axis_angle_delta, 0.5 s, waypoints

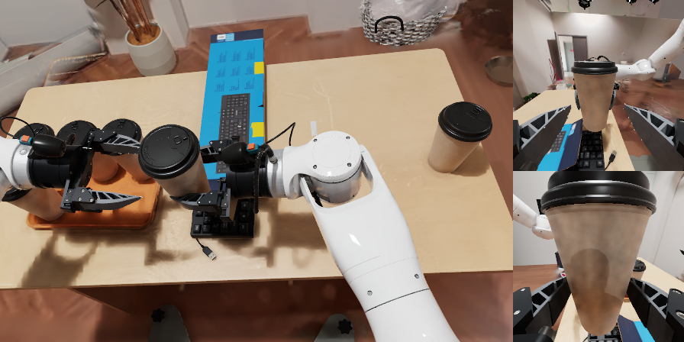R 426 1 198, 2 99 -14, 100 -1 0, 69. L 420 60 236, 0 -99 -14, -100 0 0, 82. Camera 138 -210 703, 51 15 -84, 7 -99 -13

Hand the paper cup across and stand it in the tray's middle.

right position: -0.4 0.7 0.0; rotation: 0.13 0.11 0.98 0.5; gripper: 6.2
left position: 0.1 0.0 0.1; rotation: -0.76 -0.54 0.35 0.1; gripper: 8.3
